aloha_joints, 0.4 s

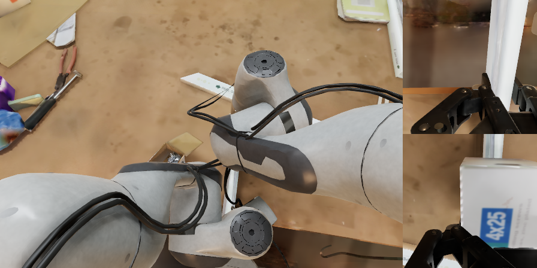R joints 21 4 3 -138 -3 143 30, 452 -102 130, 2 -1 -100, 8 100 0, 75. L joints -38 11 -23 -148 28 157 -82, 214 -79 47, 11 4 -99, 8 100 5, 28. Camera 119 -18 851, 43 3 -90, 8 -100 0
[-0.657, 0.187, -0.397, -2.576, 0.482, 2.741, -1.426, 0.32, 0.371, 0.068, 0.059, -2.417, -0.053, 2.502, 0.532, 0.85]

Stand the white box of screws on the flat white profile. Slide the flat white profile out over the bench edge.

[-0.657, 0.187, -0.397, -2.576, 0.482, 2.741, -1.426, 0.00, 0.358, 0.144, 0.060, -2.371, -0.062, 2.536, 0.526, 0.40]
